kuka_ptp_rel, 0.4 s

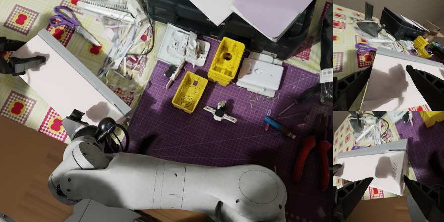R joints -29 -100 -11 -96 125 -38 -78, 275 251 92, 46 31 -83, -19 -88 -43, 82. L joints 111 -30 -109 -64 -48 22 -63, 380 493 95, 67 -51 -54, -34 -85 40, 82. Camera 171 2 964, 24 11 -96, 43 -90 0

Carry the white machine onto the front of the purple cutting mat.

R: PTP_REL {A1 2.34, A2 2.77, A3 -0.49, A4 -3.63, A5 1.87, A6 -0.80, A7 0.86}
L: PTP_REL {A1 4.04, A2 -1.57, A3 -3.31, A4 -5.45, A5 -0.56, A6 1.50, A7 2.68}
